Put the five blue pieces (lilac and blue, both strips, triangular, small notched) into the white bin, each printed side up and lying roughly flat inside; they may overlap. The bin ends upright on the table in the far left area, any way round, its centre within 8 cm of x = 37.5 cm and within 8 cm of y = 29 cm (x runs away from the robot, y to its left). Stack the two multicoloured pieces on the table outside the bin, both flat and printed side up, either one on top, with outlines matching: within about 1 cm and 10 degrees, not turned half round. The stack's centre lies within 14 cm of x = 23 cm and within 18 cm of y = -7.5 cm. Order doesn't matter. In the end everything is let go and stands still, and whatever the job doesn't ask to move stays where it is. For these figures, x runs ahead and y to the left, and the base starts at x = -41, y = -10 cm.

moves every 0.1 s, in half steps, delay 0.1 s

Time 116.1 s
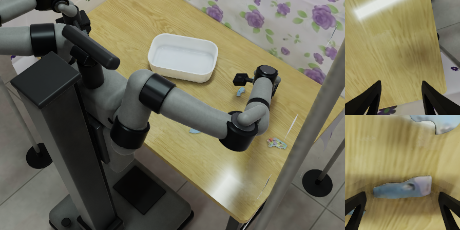C557 R578811464501600500543500590089e541727387 L417778510500600500412500453050e359705445

R496510504
R497506503500500500495
R499502501500500500495
R499502501500500500492
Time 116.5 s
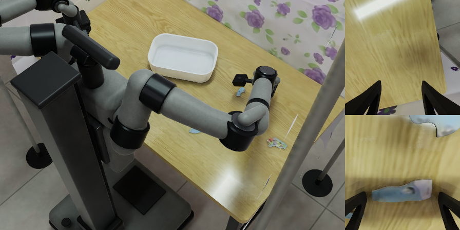C557 R578812464501600500543500590085e541727387 L417778510500600500412500453050e359705445

R497502503501498501492
R497502503501498501492
R497502503500500500492
R499502501500500500492
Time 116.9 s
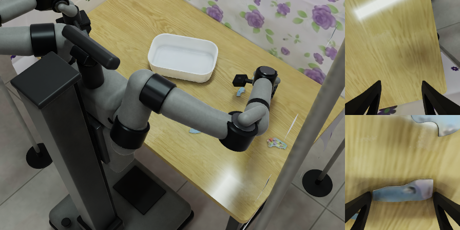C557 R578812464501600499543500590075e541727387 L417778510500600500412500453050e359705445

R499502501500500500492
R497502503501500501492
R497502503501500501495
R497502503500500500495
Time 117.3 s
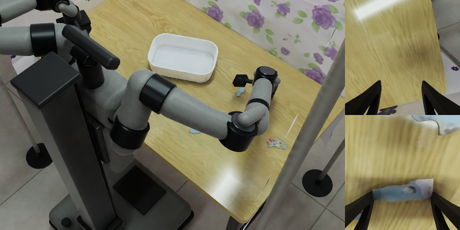C557 R578812464501600499543500590070e541727387 L417778510500600500412500453050e359705446

R499502501500500500506
hold
R497502503
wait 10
R490484509
R479466516
R457452533
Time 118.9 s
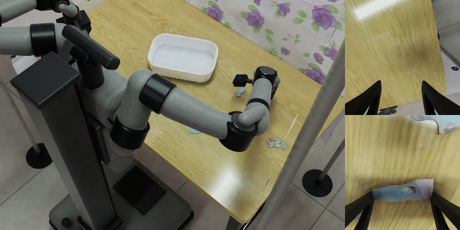C557 R577811465502600499544500590070e541726387 L417778510500600500412500453050e359705446

R441440548501496501500
R422436563501494501500
R407436571500494503500
R401434579499492501500
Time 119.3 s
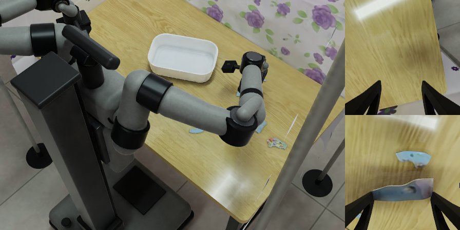C557 R564800476502600500543499590070e540723391 L417778510500600500412500453050e359705446

R399432579499490501500
R394444580499490501500
R393456581500490503500
R388482582500490503500
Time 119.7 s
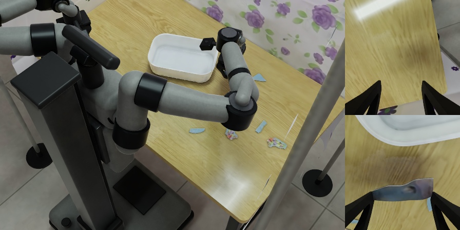C557 R545790492502600501538498592070e540723403 L417778510500600500412500453050e359705446

R387500581499490501500
R403536566497492500500e486514589
R425562554497494500500e485524579
R456570535
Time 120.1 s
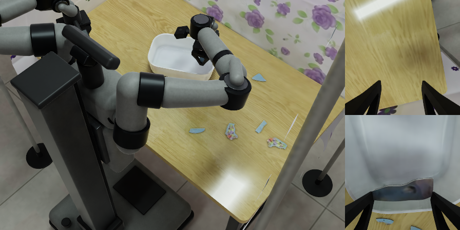C557 R526796506502600500534499594070e539727419 L417778510500600500412500453050e359705446

R471566521
R484554509
R494542503
R499516501501500501515
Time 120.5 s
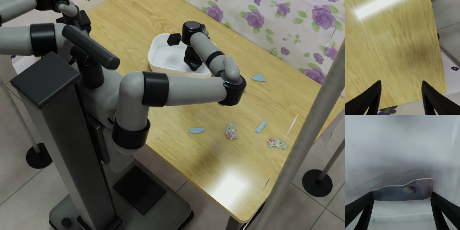C557 R523807509501600500533500594070e538732425 L417778510500600500412500453050e359705446

R500502500501500501515
R500494500500500500510
R500494500
R500494500
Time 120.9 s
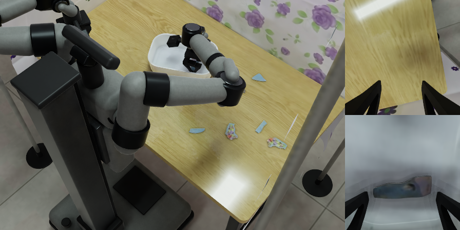C557 R522809509501600500533499594084e538733425 L417778510500600500412500453050e359705446

R501494499
R509468498
R517442495
R541412492500498500500
R561398490500496500500
R587408480500496500495
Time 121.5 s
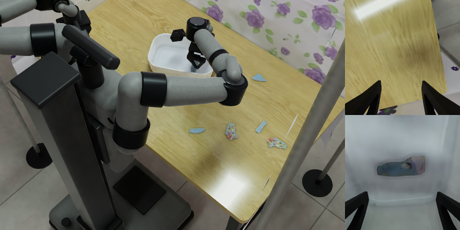C557 R527798509501600500531499595084e539728422 L417778510500600500412500453050e359705446

R597422476500496500495
R616474470497498500492e503474465
R623518469497496500492e504496478
R625540468499496501492
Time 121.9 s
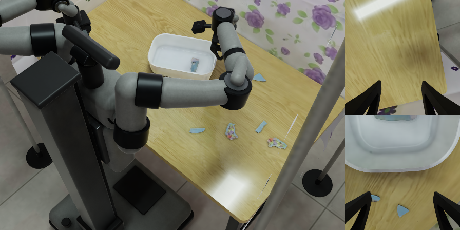C557 R551788504502600500526499597072e540723414 L417778510500600500412500453050e359705446

R620546469499494501492
R612536477501496501492
R600534479501498501492
R573528488501498501492
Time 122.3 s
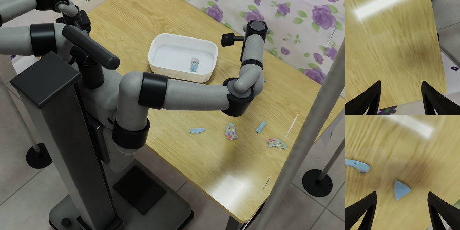C557 R572795499501600499523500597061e541727413 L417778510500600500412500453050e359705446

R551524494500500500495
R523510501e496500517
R503500506e497492511
R495496507
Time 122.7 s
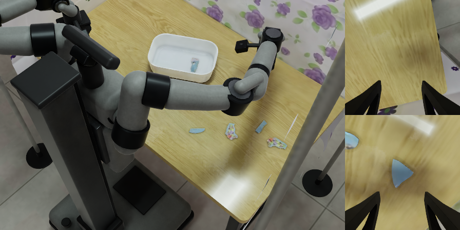C557 R582800496501600499524501597054e541730416 L417778510500600500412500453050e359705446

R497492508
R495494507
R498494504
R498496504
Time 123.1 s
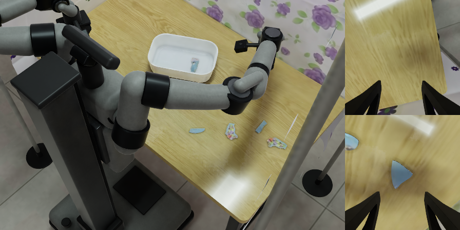C557 R581800497501600499523501597054e541730416 L417778510500600500412500453050e359705446

R499496501
hold
hold
hold
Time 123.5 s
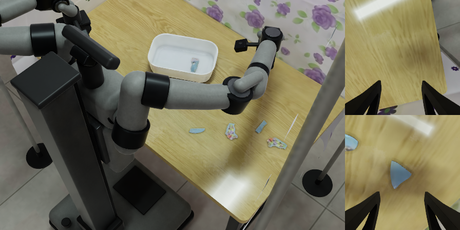C557 R581799497501600500523500597054e541730416 L417778510500600500412500453050e359705446

hold
R499516499
R496534498
R495546494499500501500
R493556493
R496544496
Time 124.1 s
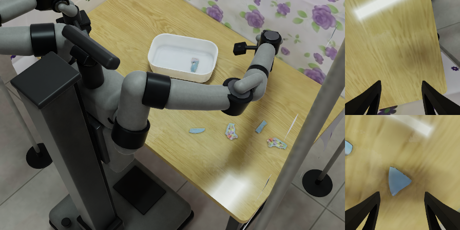C557 R580806497501600501522499597054e541732417 L417778510500600500412500453050e359705446

R500530497
R503518497
R503514497
R501514499
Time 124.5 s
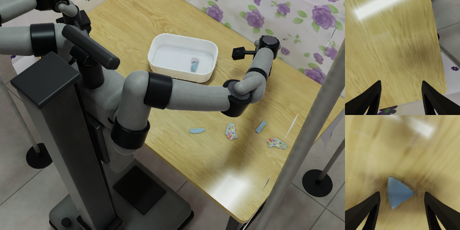C557 R580810497500600500523500597054e541734417 L417778510500600500412500453050e359705446

R501514499
R501510499500500500495
R503504497500500500495
R503502497500500500492
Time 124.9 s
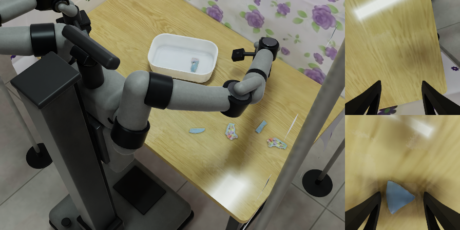C557 R580812497500600500523500597049e541735418 L417778510500600500412500453050e359705446

R503502497499500499492
R503502497499500499492
R503500497500500500492
R501500499500500500492
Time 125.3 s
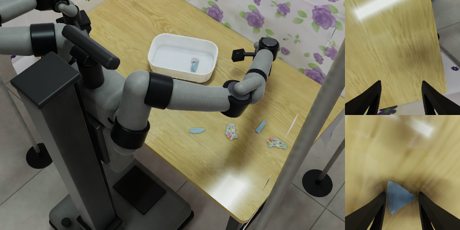C557 R580812497501600500522500598037e541735418 L417778510500600500412500453050e359705446

R501502499500500500492
R500498497500500500492
R499498499500500500495
R499498499500500500495
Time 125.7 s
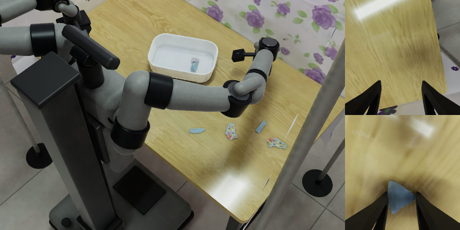C557 R580812497501600500522500598033e541735418 L417778510500600500412500453050e359705446

R499498499500500500506
hold
hold
hold
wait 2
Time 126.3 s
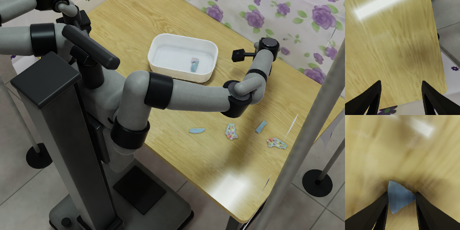C557 R580812497501600500522500598033e542735417 L417778510500600500412500453050e359705446

hold
R491480502
R483460505
R461440511
R447426516
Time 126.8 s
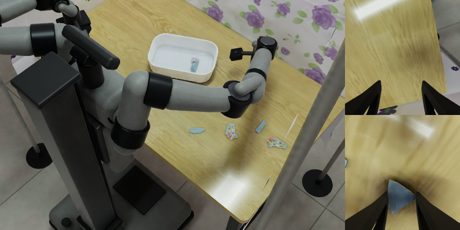C557 R577809497500600500522500597033e541733416 L417778510500600500412500453050e359705446

R425420519
R414416521
R401426525
R392436527
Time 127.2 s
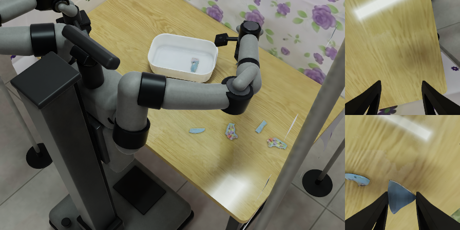C557 R561794502500600501523499597033e540725414 L417778510500600500412500453050e359705446

R378466527
R374488531499500501500e481472536
R371516533e482488549
R376532536
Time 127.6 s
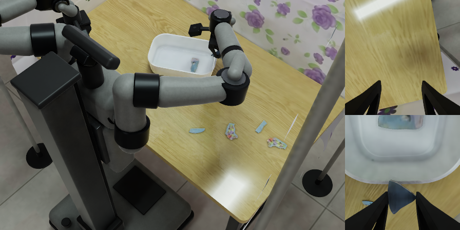C557 R538790506500600500524500597033e537719417 L417778510500600500412500453050e359705446

R387544533
R394554529
R417554521
R433550518
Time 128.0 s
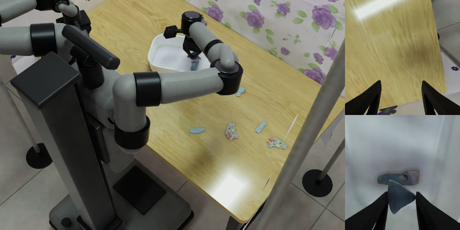C557 R518800512500600500524500597033e535723427 L417778510500600500412500453050e359705446

R463540512
R481534509
R497518506499500499515
R503504503499502499515
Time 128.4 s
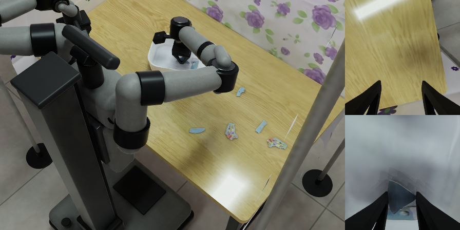C557 R510808514500600500523500597038e533728433 L417778510500600500412500453050e359705446

R501496504501500499510
R500496503
R501496504
R500496503
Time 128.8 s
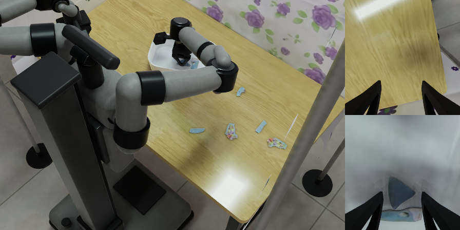C557 R510808514500600500523500597047e534727432 L417778510500600500412500453050e359705446

R502468493
R504440483
R508412458500496500500
R514396438500494500500
R518412413500488500495
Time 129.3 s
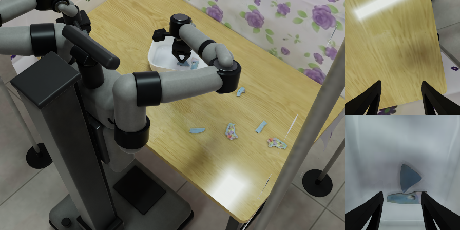C557 R510795507500600500520500598047e535720423 L417778510500600500412500453050e359705446

R525428402500486500495
R526472382497484500495
R528510370497484500500
R524530362497482500500
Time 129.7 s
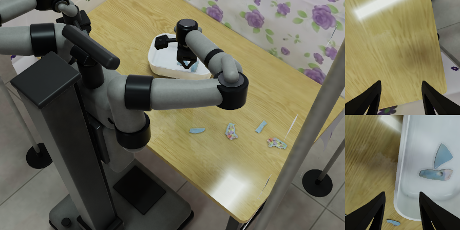C557 R513787488500600500508500600041e535710404 L417778510500600500412500453050e359705446

R528524370500482500500
R527518375501484499500
R526520374501488499500
R524520384503490500500
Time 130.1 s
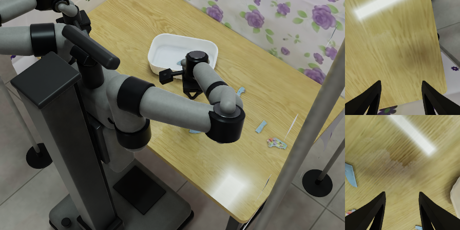C557 R517795458500600499492501600041e527707377 L417778510500600500412500453050e359705446

R522518391503494500500
R520510417e431486430
R510506437e442490450
R514496474
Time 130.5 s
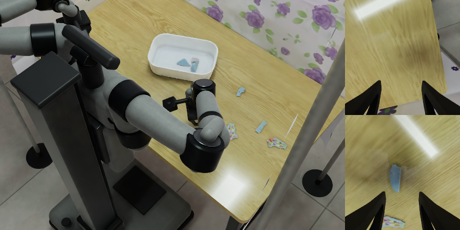C557 R519800440499600498489501599041e516706362 L417778510500600500412500453050e359705446

R514492495
R504496502
hold
hold
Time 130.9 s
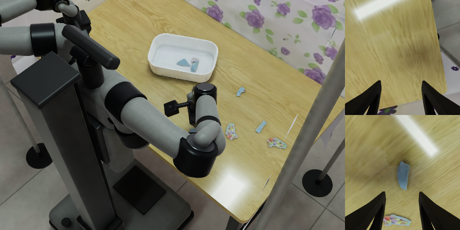C557 R521799438500600500490500599041e513705359 L417778510500600500412500453050e359705446

R501496501
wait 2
R501516501
R500534500
R499550496499500499500
R496552496
R497540497
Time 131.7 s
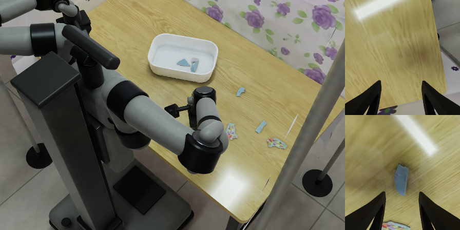C557 R521807439501600501489499599041e516706362 L417778510500600500412500453050e359705446

R497528497
R499518499
R499514499
R499512499
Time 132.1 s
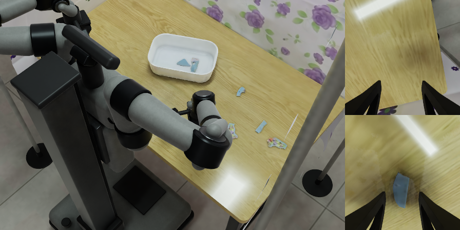C557 R521811439501600501489499599041e519707365 L417778510500600500412500453050e359705446

R497512497
R497508497499500501495
R499504496499500501495
R500504497500500500492
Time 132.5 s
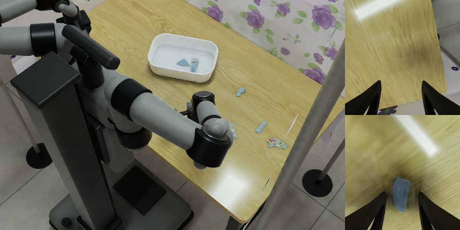C557 R521812439501600500489500599037e520707366 L417778510500600500412500453050e359704446

R500504500500500500492
R499502499500500500492e501492510
R497502500500500500492
R500500503500500500492
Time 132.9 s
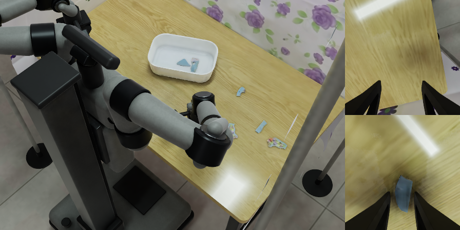C557 R521812438501600500489501599027e519707366 L418778511500600500411500453050e359704446

R497500503500500500492
R496500498500500500492
R497498500500500500492
R499500499500500500493
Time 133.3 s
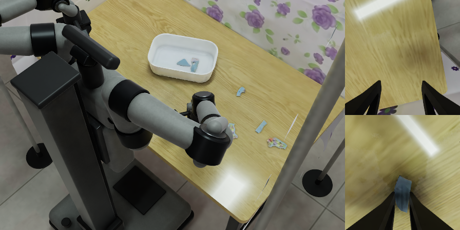C557 R521812438501600500489500599017e519706366 L417778511500600500412500453050e359704446

R499500499500500500495
R496500498500500500495
R496500498500500500506
hold
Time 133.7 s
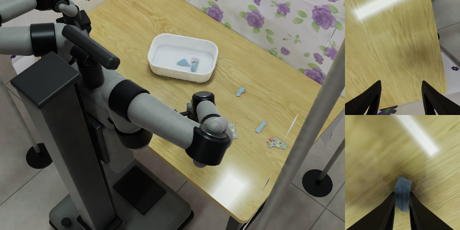C557 R521812438502600500489500599017e519706366 L417778510500600500412500453050e359704446

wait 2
R497484508
R493468520
R485456546499498501500
R484452569
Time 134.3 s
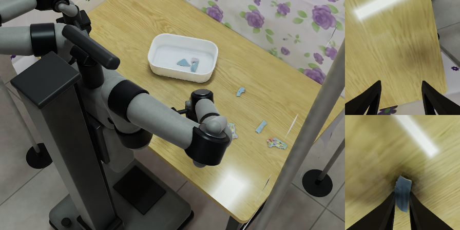C557 R520808442501600500490500600017e521706369 L417778510500600500412500453050e359704446

R472454591500490500500
R461456597499486501500
R459456607497484500500
R461456609497484500500e532488606
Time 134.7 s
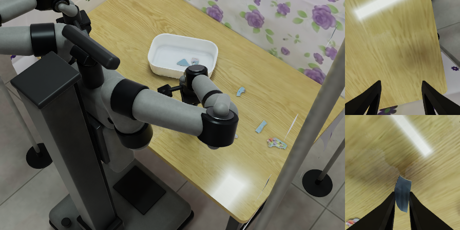C557 R514798462501600501483499598017e527704382 L417778511500600500412500453050e359704446

R461456611499482501500e522490607
R462450613499480499500
R461450614499480499500
R457456610499480501500
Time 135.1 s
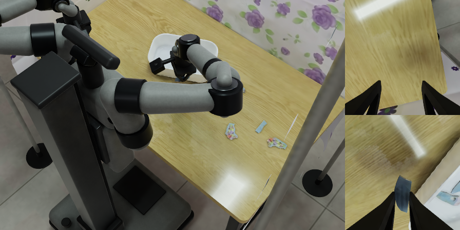C557 R507789484502600502472499596017e531705402 L417778511500600500412500453050e359704446

R457494601497482503500
R460524599499484501500
R462562577496486501500
R464572568499486501500
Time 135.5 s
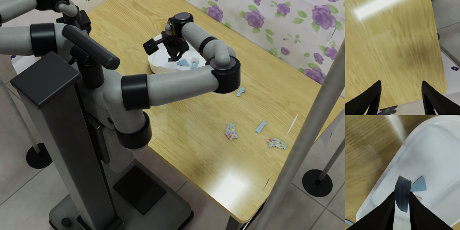C557 R502791502502600501463499593017e532710419 L417778511500600500412500453050e359704446

R472568552499490501500
R478562539
R485548522
R489536512
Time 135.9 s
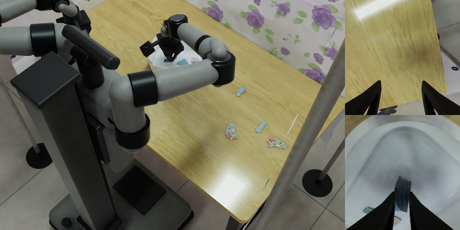C557 R498805511502600500459501591017e531720432 L417778511500600500412500453050e359704446

R494518505501500501514
R498504504501500501514
R498496504500500500510
R498496504
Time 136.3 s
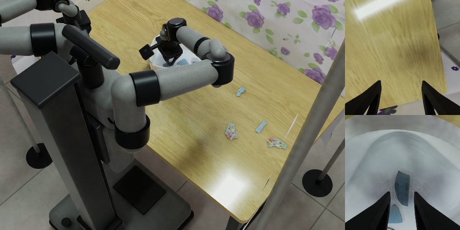C557 R497808512501600500458500591030e531722434 L417778511500600500412500453050e359704446

R498496504
R500496506
R500496503
R512476495
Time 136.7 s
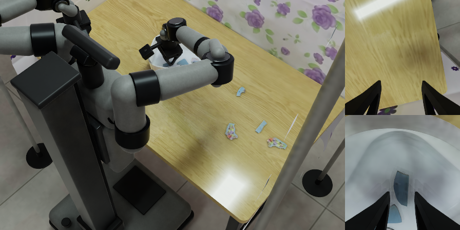C557 R497808512501600500458500591030e531722434 L417778511500600500412500453050e359704446

R522454491
R556442476500496500500
R581444464500492500500
R603452450499490499517
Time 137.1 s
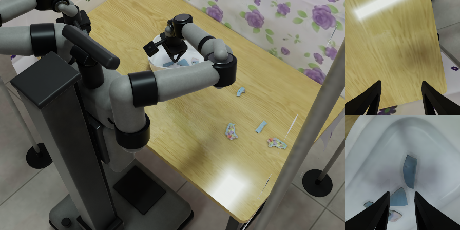C557 R506800508501600501454500589030e533717427 L417778511500600500412500453050e359704446

R609450450500488500517
R611450450500486500509e518486430
R617452450500486497500e516492437
R616470446499484499500
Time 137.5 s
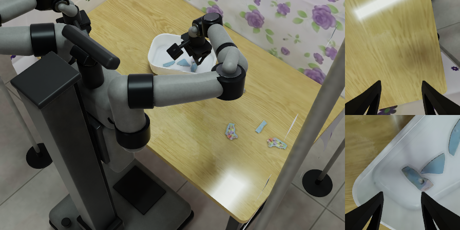C557 R526790499501600502444499583046e536714414 L417778510500600500412500453050e359704446

R615488442499484499500
R615512445499486499500
R607530449500486500500
R591542455500490503500
